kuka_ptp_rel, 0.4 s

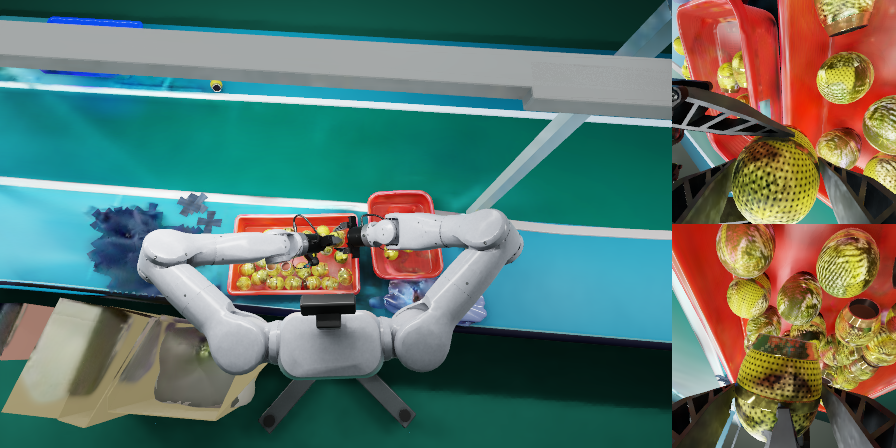R joints 23 -49 -61 -116 -122 7 -8, 340 -20 161, 12 70 -70, -97 -7 -24, 54. L joints -10 -43 47 -121 29 4 -5, 341 -15 160, 26 -71 -65, 6 69 -72, 55. Camera -14 -18 1310, 34 0 -94, -3 -100 -1

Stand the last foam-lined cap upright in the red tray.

R: PTP_REL {A1 1.24, A2 1.83, A3 -1.59, A4 0.00, A5 -1.24, A6 0.94, A7 -1.25}
R: GRIP(66.7)
L: PTP_REL {A1 -0.40, A2 1.23, A3 0.59, A4 -0.32, A5 0.71, A6 -0.65, A7 0.24}
L: GRIP(24.8)
